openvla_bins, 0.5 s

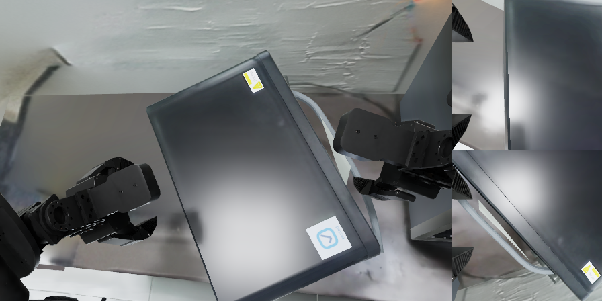R 222 16 575, -12 3 99, 29 -95 7, 58. L -141 76 631, 32 -5 95, 38 92 -9, 83. Camera 883, -18 -34 -92

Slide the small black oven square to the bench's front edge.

133 169 109 125 136 155 192 123 83 142 131 127 179 222
